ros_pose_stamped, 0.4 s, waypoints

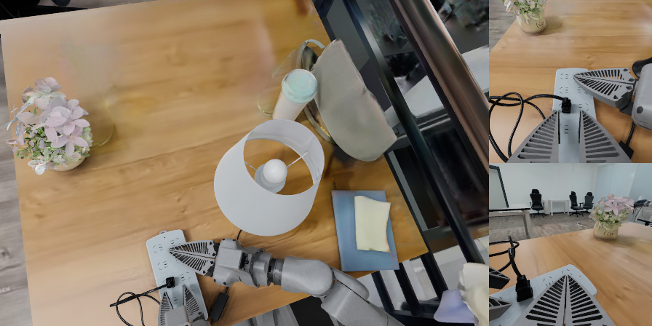R 492 318 51, 44 80 -41, 88 -48 0, 0. L 397 335 68, 61 4 -79, 6 -100 0, 35. Camera 408 293 878, 29 -23 -93, -29 -95 14
right_pose: {position: {x: 0.4923, y: 0.3177, z: 0.0507}, orientation: {x: -0.720, y: -0.430, z: -0.469, w: 0.277}}
right_gripper: {position: 0.0000}
left_pose: {position: {x: 0.3970, y: 0.3346, z: 0.0676}, orientation: {x: -0.946, y: -0.030, z: -0.323, w: 0.010}}
left_gripper: {position: 0.0347}

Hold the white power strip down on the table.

right_pose: {position: {x: 0.4907, y: 0.3176, z: 0.0433}, orientation: {x: -0.721, y: -0.428, z: -0.468, w: 0.279}}
left_pose: {position: {x: 0.4113, y: 0.3421, z: 0.0556}, orientation: {x: -0.946, y: -0.030, z: -0.323, w: 0.010}}
left_gripper: {position: 0.0356}
